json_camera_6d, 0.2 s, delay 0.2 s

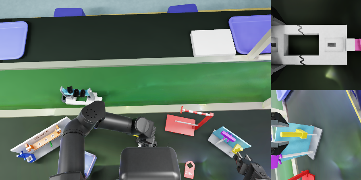R 514 323 1017, 19 -20 96, -95 -28 13, 33. L 62 315 1224, 0 46 89, -96 -24 12, 80. Camera 1252, -2 -38 -92
{"right": {"position": [0.514, 0.323, 1.017], "rotation": [-0.246, 0.937, 0.247, -0.950, -0.284, 0.133], "gripper": 0.033}, "left": {"position": [0.062, 0.315, 1.224], "rotation": [-0.274, 0.855, -0.440, -0.962, -0.244, 0.124], "gripper": 0.080}}

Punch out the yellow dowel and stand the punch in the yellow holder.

{"right": {"position": [0.514, 0.323, 1.017], "rotation": [-0.245, 0.938, 0.247, -0.950, -0.283, 0.132], "gripper": 0.034}, "left": {"position": [0.076, 0.340, 1.216], "rotation": [-0.102, 0.883, -0.457, -0.995, -0.084, 0.059], "gripper": 0.039}}
